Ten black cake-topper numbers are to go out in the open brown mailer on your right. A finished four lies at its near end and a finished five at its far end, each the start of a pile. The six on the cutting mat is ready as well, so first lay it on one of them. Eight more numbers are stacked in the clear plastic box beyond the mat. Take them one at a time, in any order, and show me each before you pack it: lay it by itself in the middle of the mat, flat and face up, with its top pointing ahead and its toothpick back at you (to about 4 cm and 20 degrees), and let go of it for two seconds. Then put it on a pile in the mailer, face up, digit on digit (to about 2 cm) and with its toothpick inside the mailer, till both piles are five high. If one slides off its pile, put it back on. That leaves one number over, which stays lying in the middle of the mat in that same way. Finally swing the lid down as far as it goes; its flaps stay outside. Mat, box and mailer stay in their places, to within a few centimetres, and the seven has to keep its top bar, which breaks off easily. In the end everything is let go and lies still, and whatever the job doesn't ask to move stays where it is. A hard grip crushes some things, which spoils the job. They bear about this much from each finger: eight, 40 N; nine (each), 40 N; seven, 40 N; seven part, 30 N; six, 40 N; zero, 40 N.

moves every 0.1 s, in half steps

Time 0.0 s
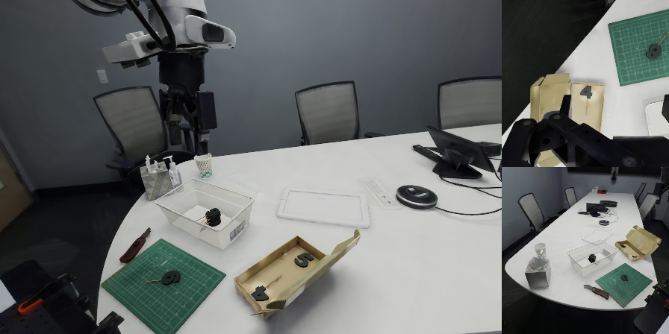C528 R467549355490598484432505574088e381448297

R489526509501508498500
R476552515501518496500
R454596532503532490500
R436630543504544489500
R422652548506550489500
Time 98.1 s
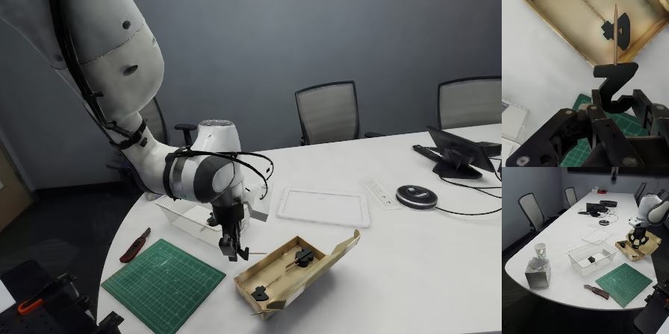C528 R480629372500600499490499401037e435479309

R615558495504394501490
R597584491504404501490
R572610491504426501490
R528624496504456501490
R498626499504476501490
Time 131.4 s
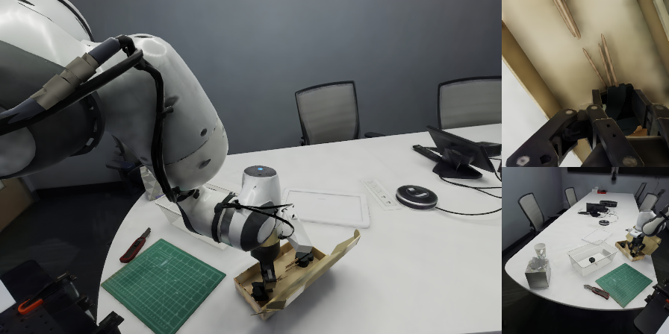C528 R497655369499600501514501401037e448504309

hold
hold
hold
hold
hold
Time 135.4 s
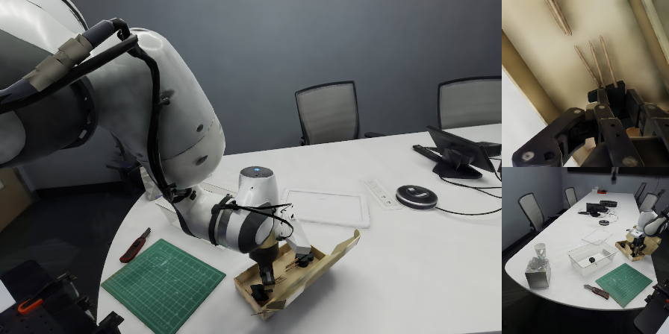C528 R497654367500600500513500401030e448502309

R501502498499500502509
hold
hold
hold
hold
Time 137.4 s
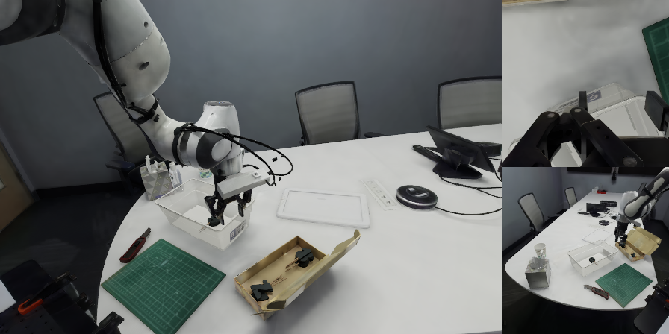C528 R472625406497600501410498456062e429482330

R428480634495640494500
R430490641495636494500
R434516641495626494500
R438542642495616496500
R451582627497590497500
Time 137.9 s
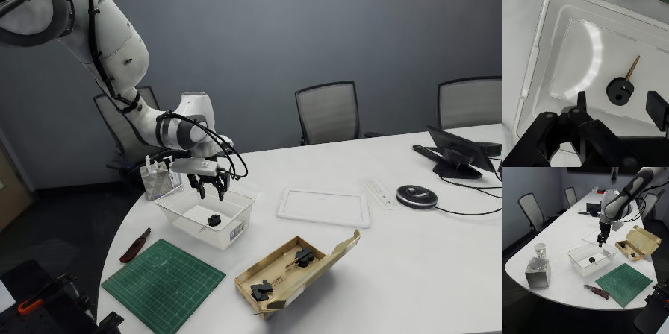C528 R454624432498600501406498533063e417485348

R462614612497566497500
R485616581497542495500
R500604559497526495500
R514568540500514494500
R521536528500510494500
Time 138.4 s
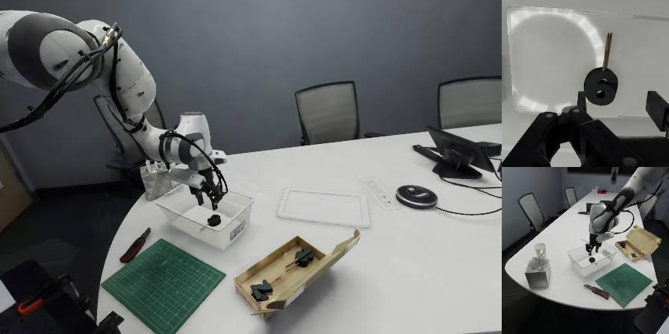C528 R448641443497600499415498552063e414500359

R523514520502506494500
R519504514500506494500
R513502511500506494500
R510504507500506494500
R507506504
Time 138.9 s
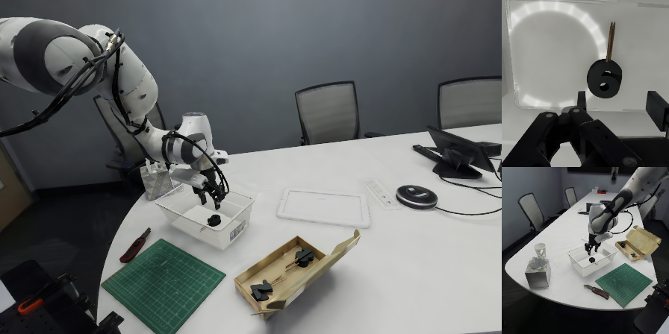C528 R450641445499600500416499554063e414502360

R505506504
R503504503
R503502503
hold
hold
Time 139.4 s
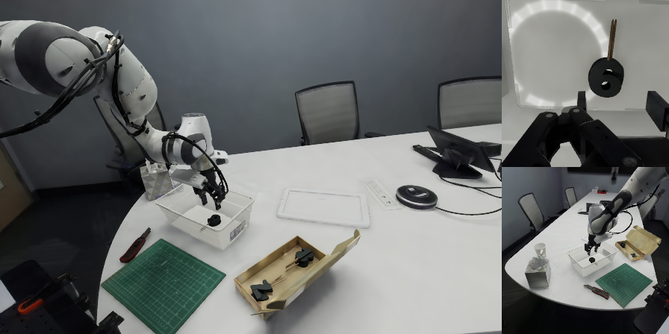C528 R450642445500600499417500555063e413503361

hold
hold
hold
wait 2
R501518498499504502500
R503536499499508502500
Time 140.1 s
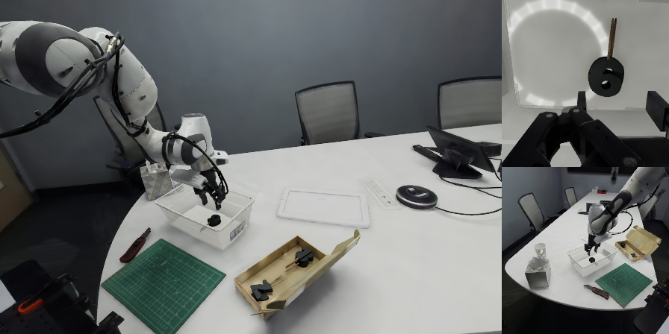C528 R450643445500600500417500556063e414504361

R504554499500514500500
R508566502500516500500
R507564504500512500500
R506554508500508500500
R505538510
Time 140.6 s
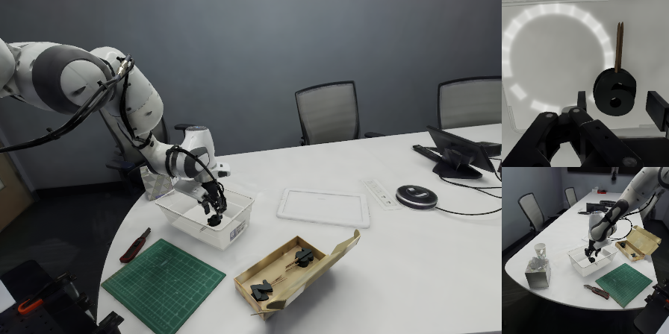C528 R451653444500600499421500561063e414511363

R505526512
R503512509
R503504509
R502500507
R503500505
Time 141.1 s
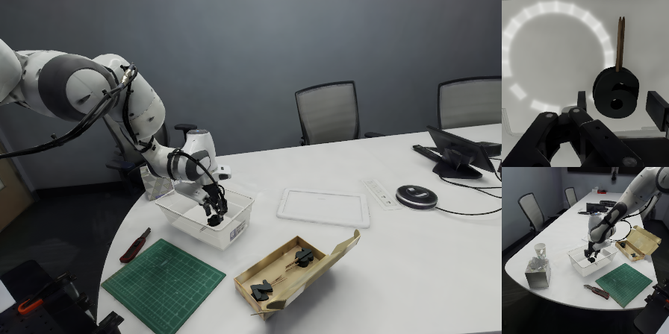C528 R451656445500600500421500562063e414514364

hold
hold
hold
hold
hold
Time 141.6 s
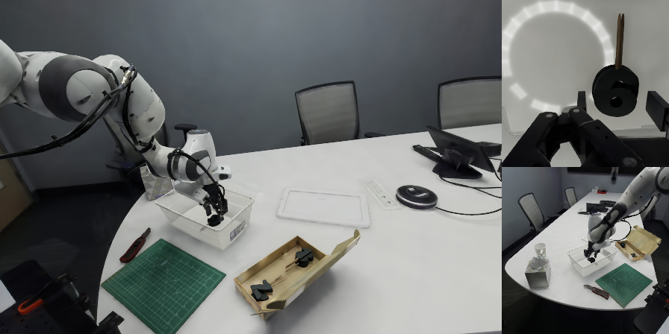C528 R451656445500600500422500562063e414514364

hold
hold
R499500497500500500460
R499498497500500500460
R499498497500500500460
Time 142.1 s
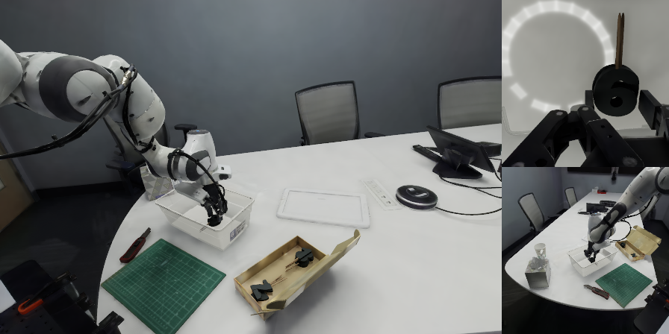C528 R451656445500600500422500562046e414514364

R499498497500500500460
R499500497500500500460
R499500497500500500460
R499500497500500500460
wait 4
R499468497
R499436497
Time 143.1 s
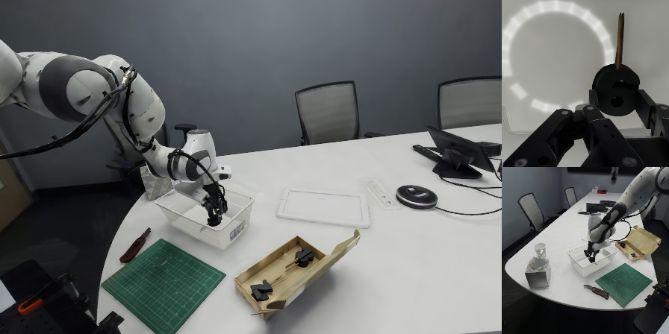C528 R452655446500600500422500562043e414513364

R497380497
R496332492
R477314461
R458312428497498503490
R429368374496496505490
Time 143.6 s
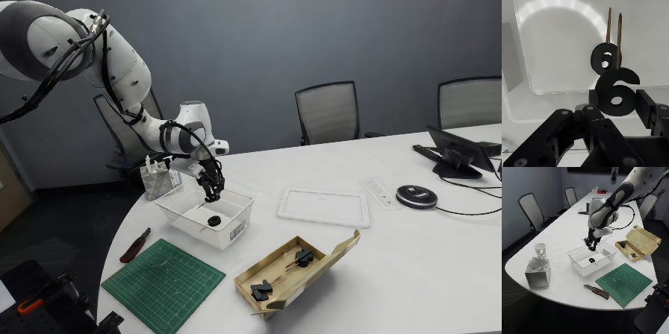C528 R452630445502600501422501562043e411495358

R408420334496494505490
R397464310496492505490
R395486303501492503490
R396490305502490501490
R401486309503490499490
